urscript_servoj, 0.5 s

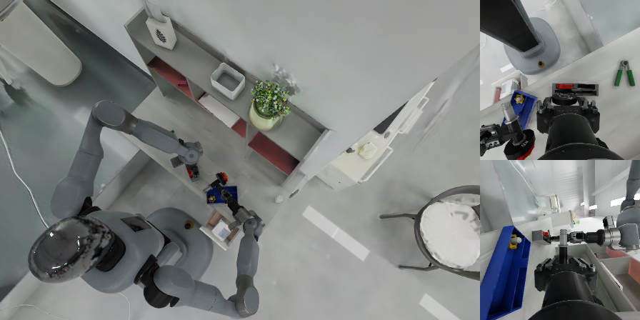R joints -44 40 -30 80 -61 46 33, 411 -64 128, 21 98 -7, 15 4 99, 22. L joints -31 -66 97 -96 21 -41 49, 403 82 103, -9 5 -100, 47 88 0, 72. Camera 288 -314 1611, 20 15 -97, 62 -79 0
servoj([-0.7666, 0.6981, -0.5223, 1.3925, -1.0609, 0.7959, 0.5807]) # right
rq_move(200) # right
servoj([-0.5368, -1.1465, 1.7013, -1.6780, 0.3671, -0.7177, 0.8577]) # left
rq_move(76) # left

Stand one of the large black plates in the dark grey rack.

rq_move(255) # right
servoj([-0.5115, -1.1813, 1.7581, -1.6386, 0.4054, -0.6976, 0.7853]) # left
rq_move(179) # left
